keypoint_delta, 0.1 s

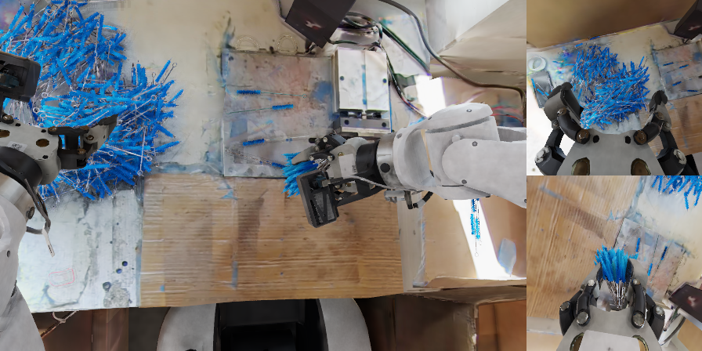R 174 636 90, -58 81 -1, -32 -22 92, 40. L -163 523 151, 16 60 78, 98 1 -21, 120. Camera 722, 17 98 13, 99 -17 0

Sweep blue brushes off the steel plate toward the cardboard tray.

R485505523486491556516507483
